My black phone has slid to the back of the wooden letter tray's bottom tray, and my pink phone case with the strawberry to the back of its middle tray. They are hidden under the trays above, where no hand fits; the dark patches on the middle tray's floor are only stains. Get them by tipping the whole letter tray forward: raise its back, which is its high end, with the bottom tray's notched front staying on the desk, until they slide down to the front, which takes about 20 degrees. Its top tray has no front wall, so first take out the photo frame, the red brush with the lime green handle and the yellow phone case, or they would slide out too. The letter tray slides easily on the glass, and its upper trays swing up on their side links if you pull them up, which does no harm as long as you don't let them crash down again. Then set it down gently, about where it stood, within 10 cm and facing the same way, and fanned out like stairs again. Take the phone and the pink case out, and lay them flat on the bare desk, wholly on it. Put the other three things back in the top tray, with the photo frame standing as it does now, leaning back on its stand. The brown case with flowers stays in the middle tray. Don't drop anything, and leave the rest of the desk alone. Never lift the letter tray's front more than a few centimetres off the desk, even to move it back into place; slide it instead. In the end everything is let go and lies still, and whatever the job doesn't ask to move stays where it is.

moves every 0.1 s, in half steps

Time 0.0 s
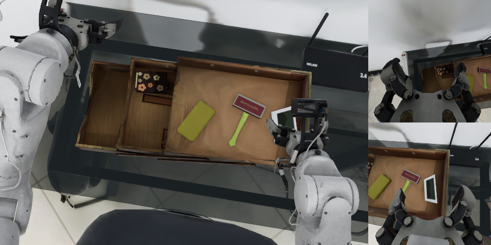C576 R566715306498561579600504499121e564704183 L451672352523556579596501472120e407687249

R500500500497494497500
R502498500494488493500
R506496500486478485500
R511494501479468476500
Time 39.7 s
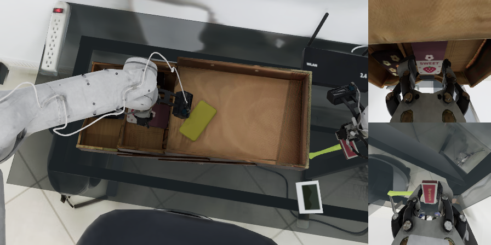C576 R615758303497600505596502529036e605651234 L474751317501600502484502401062e417645281

L501478496
L502464500
L502458501
L502474501e487498499
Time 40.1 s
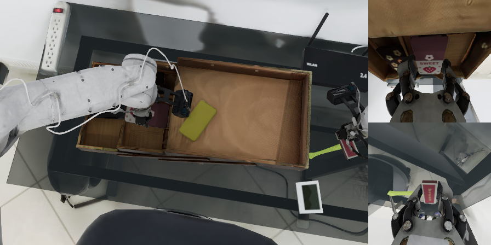C576 R615758303497600505596502529036e605651234 L474744316500600502484502401062e415642281

L503490503e493506498
L501504496
L500506494
L501504496
L501504496
L501504496
L501504496
L501504496
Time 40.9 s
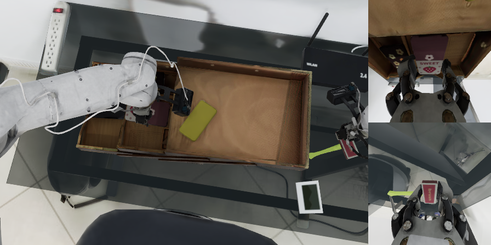C576 R615758303497600505596502529036e605651234 L474744317500600502484502401062e414642281

hold
hold
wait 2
R500482502500496500490 L486484493
R500466502500492500490 L472470487
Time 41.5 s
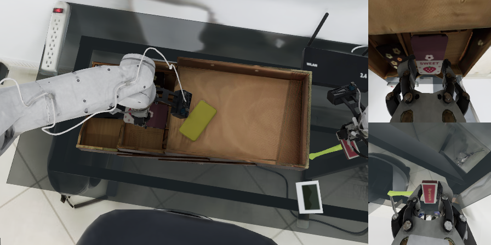C576 R615756302497600505595501531036e606649233 L472743315500600501484501401062e411641280

R499426504500482500490 L448444474
R499396502500476500490 L428428461
R488384511504474501490 L411450452
R476390512502470501490 L406478446
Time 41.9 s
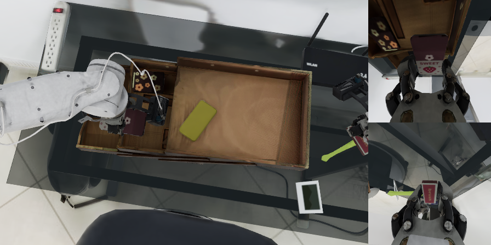C576 R614736302496600503588502547036e610640229 L456733306500600502484502401062e393635273

R453408518502470501490 L395510438
R438422522504472501490e503484495 L395526436e406510425
R413448524502470501490e494494510 L391536429e413514417
R396466529500470502490 L394540424
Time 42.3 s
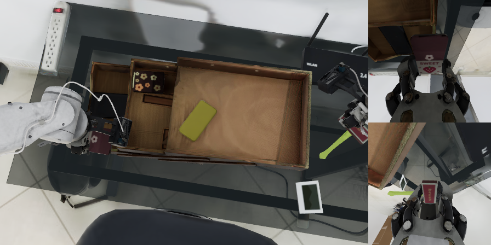C576 R600723306495600503576501564036e610636229 L434738295500600503484503401062e375635259

R379480529500468500490 L392540424
R374484532502468501490 L390540425
R372490531500468502490 L405552434
R372490533500470500490 L419564440
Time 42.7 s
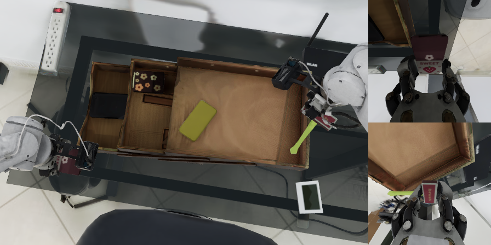C576 R574720312495600502560501580036e603635239 L414747282501600503483503401062e365635244

R374498530500472500490 L451586463
R377506529500474500490 L477604481
R387532527500482500490 L493580489
R395552525500488502490 L493552489
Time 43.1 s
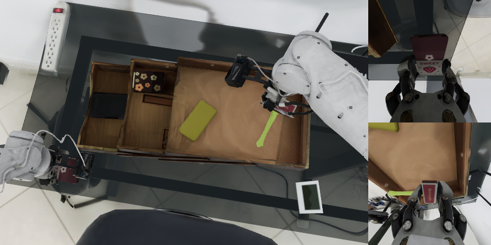C576 R550723318494600502547501588036e590637250 L409764279501600502484502401062e367640247

R414570518498494500490 L497528497
R427576514 L499516496e501514498
R456560507 L500508498500500500526e499510494
R480542501 L499504496500500500526
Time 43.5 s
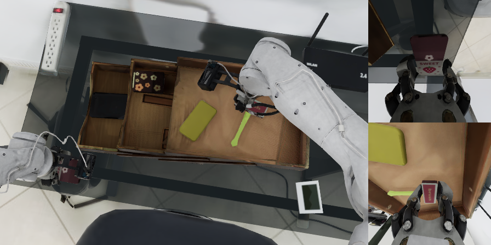C576 R538735321494600501545501589036e579644256 L409767279500600502484502401074e368642248

R496524501 L499502496500500500522
R498516499 L500500498500500500505
R498508500500500500521
R498504500500500500521
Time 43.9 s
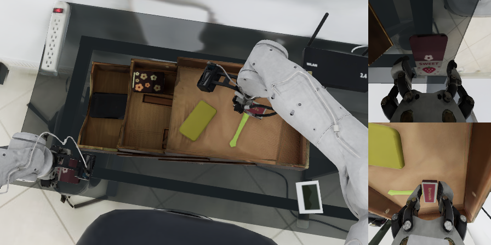C576 R538738321495600501545501589045e578645257 L409767279500600502484502401087e368642248

R498502500500500502517
hold
hold
hold
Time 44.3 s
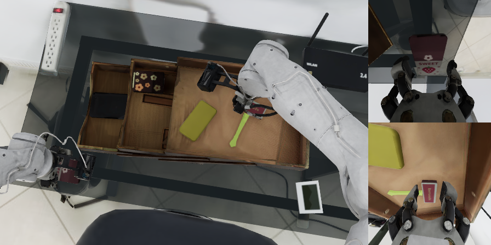C576 R538738321494600502545501589056e579645257 L409767279500600502484502401087e368642247

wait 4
R500470500 L500478500
R500440500 L500454500500498500500
R519422485501496498540 L510420516502496500511
R536422464501492496540 L518398529502496500511
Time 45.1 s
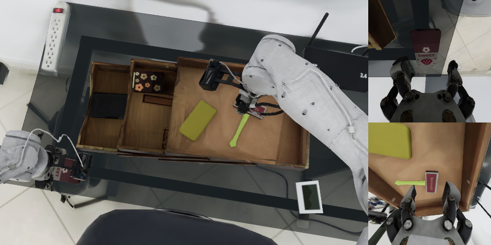C576 R540727317495600501543502590078e584640254 L409756278499600500486500401093e366638245

R564452434498488492540 L539418562503496497507
R579480414499484490533 L556446589504496499500
R590496399497482488521 L568470611504496501500
R589494397497482488508 L572484622
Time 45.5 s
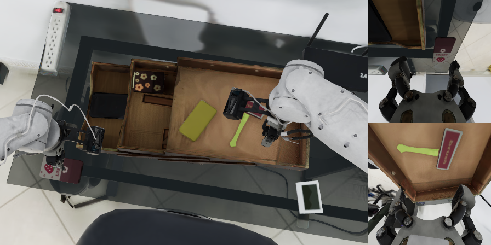C576 R556723300502600499532500595119e601634241 L420747294499600500489500401097e371638253

R590494399498484490500 L573490626504498499500
R587494397498484490500 L573490624504496501500e577532575
R590494399497484488500e559484400 L570490618502494501500e581530568
R587496397498484490500e551490394 L572496605
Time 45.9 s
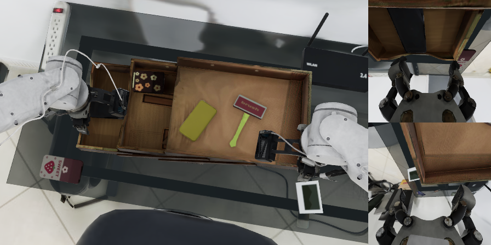C576 R575722279511599499520499598120e614633222 L435746317499600501492501400097e386643268

R584500402498484490500 L549496580
R581504405498484490500 L531492556502496500500
R565530423498484490500 L514494530
R548554438498486490500 L508494515
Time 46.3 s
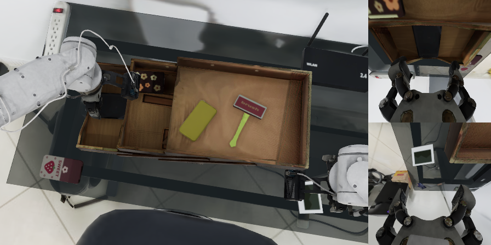C576 R591726262519598500507499600120e620635203 L440746326498600501494501400097e395645273

R526586456496486491500 L502494508
R512608474496484491500 L503494505
R504592484494488493500 L503494505
R501566487495492495500 L503494505
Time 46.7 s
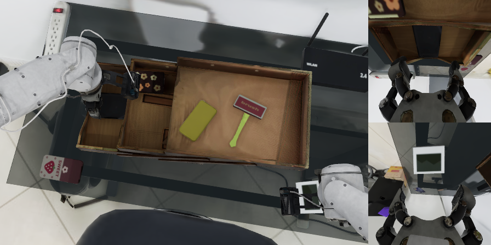C576 R593743258524597501497500600120e619639205 L440746326498600501494501400097e396645274

R503530495 L503494505e503486505
R503510495 L503494505e503486505
L499496504
L501498504
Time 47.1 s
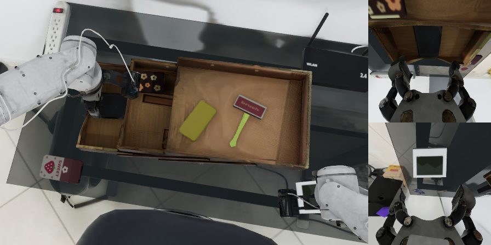C576 R594746258525597500495501600120e619640207 L440745326499600501494501400097e396644274

L501498504
L501498504
L501496504
L501496504
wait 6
R497526497 L504512499
R497550495 L510522498
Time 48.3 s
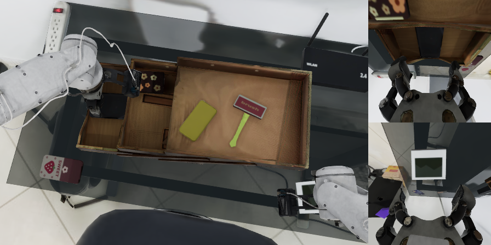C576 R593749258525597501496500600120e619641209 L441746327499600502494502400097e397644275

R498552492 L519546493
R501544496 L527564491
R501528498 L520570489
R501516498 L510568491
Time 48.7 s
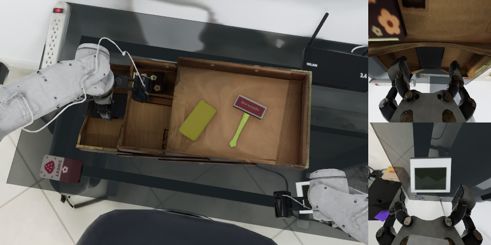C576 R593757257525597500495501600120e617643213 L446757327499600502493502400097e403650276

R500508500500498500460 L500552492
R500504500500498500460 L498538492
R500500498500500500460 L497524495
R500500498500500500460 L499518494
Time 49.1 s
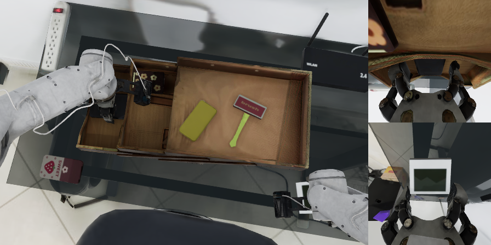C576 R594758257525597500495501600095e617643213 L446762327499600502494502400097e407653276

R500500500500500500460 L499512494500500502460
R500500498500500500460 L499508494500500502460
R500480498 L498506492500502500460
R500462498 L500506492498502500460
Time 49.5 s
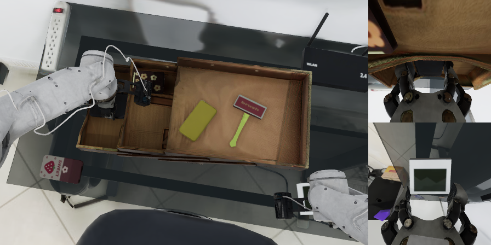C576 R594755256525597500494502600095e618643212 L446763327499600503493503400072e407654276

R499452504 L499506494498500500460e505492505
R498450507 L499506494498500500460e505490505
R498468507 L499498494499500504490
R498488507 L500490494500500508490
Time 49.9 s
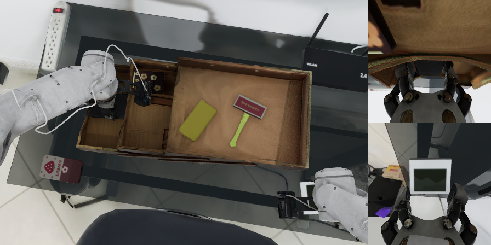C576 R594748257525597500494501600095e619640208 L446763326496600502494502400072e408652277

R499496502 L503476495502502516490
L506464500503502520490
L507468502504502515490
L508476500502500510460
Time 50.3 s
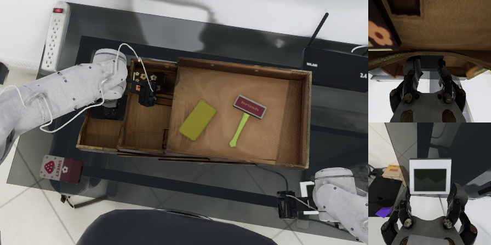C576 R594748257525597500494501600095e619640208 L446757326485599504493503400033e410650278

L504490499501500506461
R500500500 L500500500500500500473
L500500500500500500491
hold
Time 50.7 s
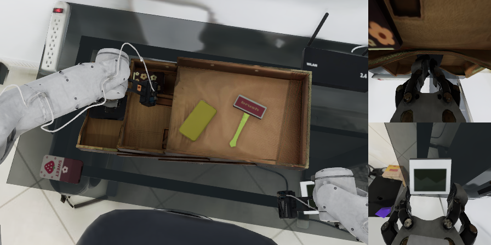C576 R594748257525597500495501600095e619640208 L447756326483599504493503400000e411649279

hold
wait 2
R500482500 L500500500500500498540
R500466500 L500502500499500496540
R500426506 L498504500500500494540
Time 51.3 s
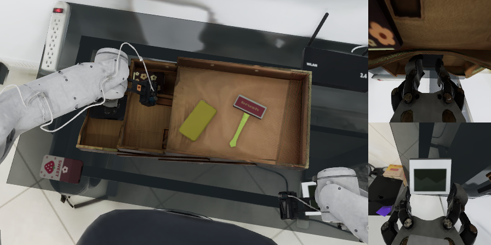C576 R594743256525597499494502600095e619639205 L447756326485599504493503400035e410649278

R500394506 L498504500500500494540
R499376513 L497506497498500492540
R498374515 L499508494498502490540
R491388529 L496510493498502492526
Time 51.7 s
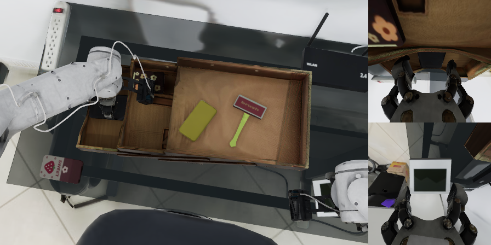C576 R593720257525597498495503600095e621635198 L446756327491599504493503400090e408649278

R488404540 L498510492498500492512
R478432557 L500510492498500492500
R471452571 L498510492496502493500
R461482589e468438609 L498514492496502493500
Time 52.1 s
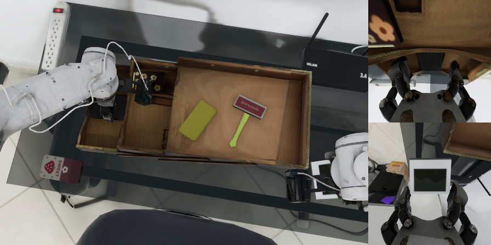C576 R587708268524597500495501600095e618628209 L447758327496600503492503400096e406649277

R454502603e451440624 L495516495499500494500
R454514609 L494522493
R448522612 L497528495
R445532607 L499528494
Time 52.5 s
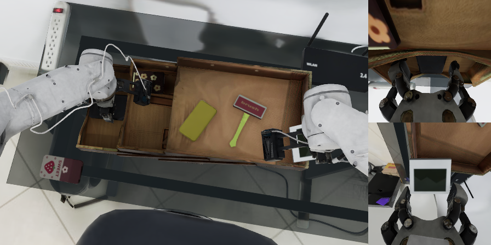C576 R576711291525597501494501600095e606621232 L446761327499600503492503400096e406651277

R448536604e415498602 L498524492
R467564564e436516572 L498520492
R491586529 L498516492
R500574500 L496512493498500500460e507496502
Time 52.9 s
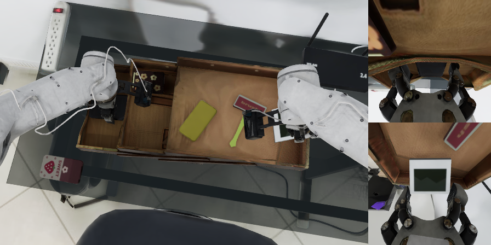C576 R570724302525597501494501600095e596625246 L446764326499600503493502400090e408652277

R499544496 L496508493498500500460e505494505
R500520502 L496500501500500502460
R500512502 L498500500500500500460
R502506501500502500526 L498500500500500500460
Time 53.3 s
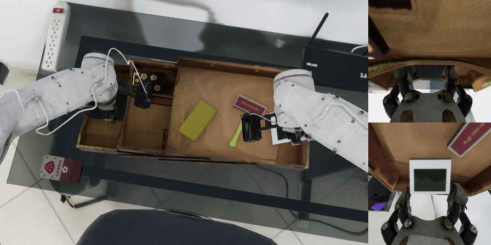C576 R570728302525597500494501600097e595628247 L446765326498600502493502400077e408652277

R502502501500502500526 L499500502500500500460
R500500502500500500521 L499492502501500504490
R500500502500500500505 L500484500502500508490
Re491488506 L500472502502500516490
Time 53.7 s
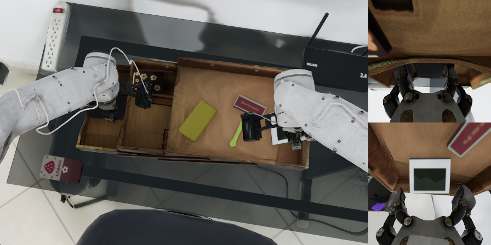C576 R570729302525597500495501600120e595627247 L446762326493600503493502400070e409651277

Re491486506 L502462501503500520490
R505498503 L508468500502502516460
L508478498501502510460
L504490499501502506467
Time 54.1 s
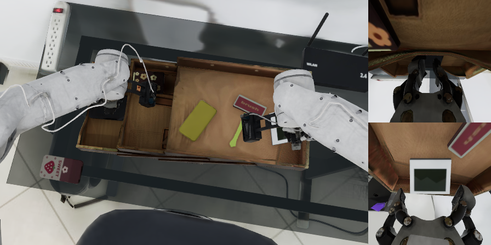C576 R570729302525597500495501600120e594626247 L446757326483599504493503400008e412648279

R500500500 L500500500500500500484
L500500500
hold
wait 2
R500488500 L498500500500500500540
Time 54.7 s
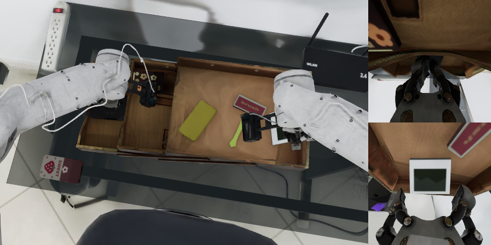C576 R570729302525597500495501600120e594625247 L447757326483599504493503400005e412648279

R500476500 L498502500501500498540
R502448501 L498504500500500494540
R502426501 L500504498498502492540
R516418498 L499504496498502492540
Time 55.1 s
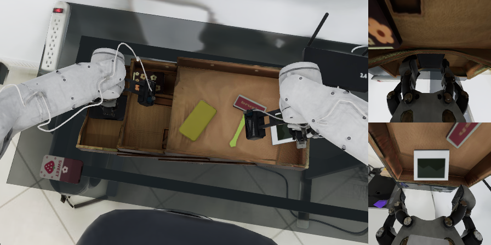C576 R571718301525597500495502600120e596620244 L446757327487599504492503400063e410648279

R528422489 L499506496498500492540
R550438477 L499508494498500490532
R564450469 L499510494498502490518
R555466473 L496510493498502492507
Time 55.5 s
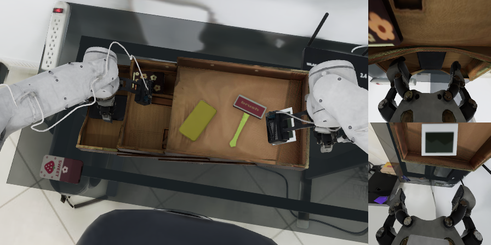C576 R581706296525597500495501600120e603614235 L446757327494600503492503400102e407648278

R537478482e514476467 L498510492498500492500
R516490492e501478487 L498516492499500494500
R508494498 L498522492
L498526492
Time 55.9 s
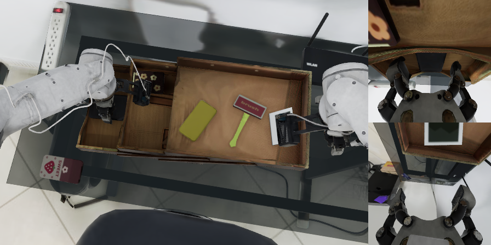C576 R584704295525597500495501600120e604611232 L446760327497600503492503400103e406649277

L500528494
L499526494
Re492486502 L497524495
Re490484502 L497518495
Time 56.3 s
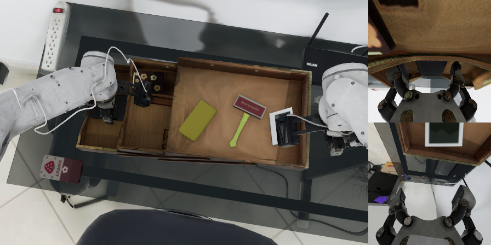C576 R584704294525597500495501600120e604610232 L446763327497600503492503400103e408651277

R502498501 L498516492
L498512492498500499460
L498508492498500499460
L497506495498500500460e505494503
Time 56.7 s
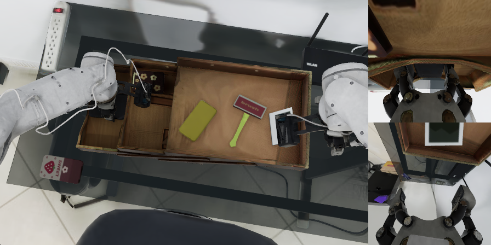C576 R584704294525597500495501600120e603609232 L446764327498600503492503400076e408652277

L497506495500500500460e505494503
L497506495500502502460
L497506495499502502460
L497506495
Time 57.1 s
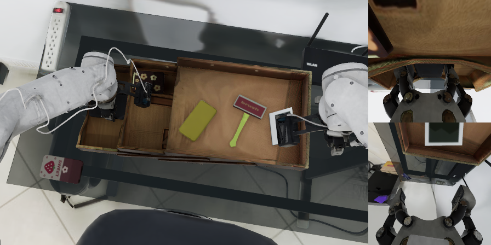C576 R584704295525597500495501600120e603609232 L446764327498600503492503400076e409651278

L496506493
L496506493
L496506493
L496506493
L496506493
L496506493
L497506495
L497506495
L496506493
L496506493
L496506493
L496506493
L500504494
L502504493
L504500493
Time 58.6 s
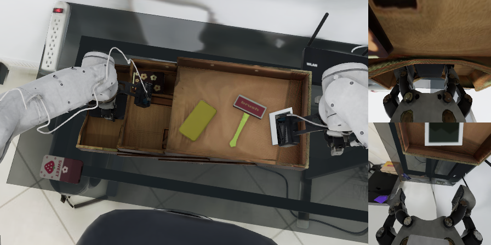C576 R584704295525597500495501600120e603609232 L446764327498600503492503400076e409651278

L508496492
L507488494499500504490
L504482499502500508490
L505478505504500509490
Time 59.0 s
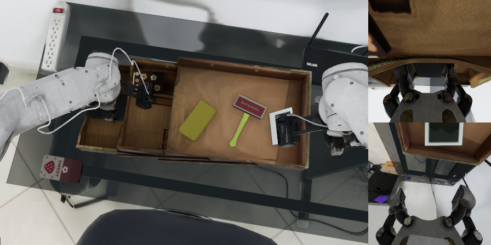C576 R584704295525597500495501600120e603609232 L446762325493600503492502400076e410649278

L507478502502502510490
L505480503501502510490
L503480503503500512490
L501482504502500510490
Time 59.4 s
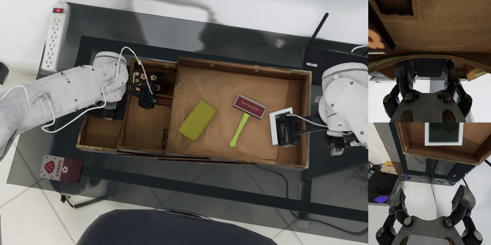C576 R584704295525597500495501600120e603609232 L446759325484599504492502400076e412648279

L503486503501502506490
L503492503
L504496501
L504496501
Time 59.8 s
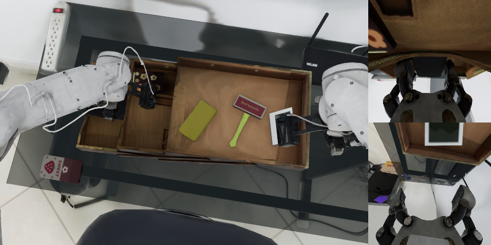C576 R584704295525597500495501600120e603609232 L446758325482598504491503400076e412647279

L503496503
L503498503
L503498503
L503498503
L501498504
L501498504
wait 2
L495496503
L486496503
L468492502
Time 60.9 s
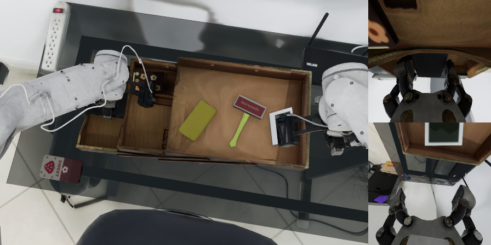C576 R584704295525597500495501600120e603609232 L444757326483598505491503400076e411646279

L457490501
L448488505
L446488506
L446470499500484498490
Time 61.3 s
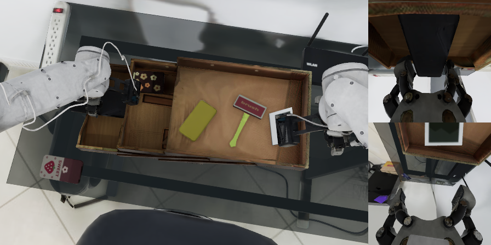C576 R584704295525597500495501600120e603609232 L433754327483598504494503400076e403643277

L449452494501470496490
L445450495504458493490
L440456491504452493490
L424480486504450493490
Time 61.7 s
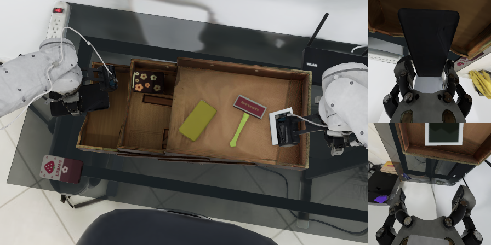C576 R584704295525597500495501600120e603609232 L420745326486599501525505403076e391638272

L416500484504448491490
L416518480502448491490e448516458
L424532478502448493490e457524461
L446552483502446493490
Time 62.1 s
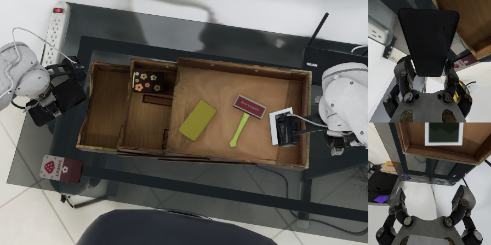C576 R584704295525597500495501600120e603609232 L405749323492600501561506421076e382640265

L464568487500448492490
L482576488500456494490
L492578492501462496490
L499560490499478496490
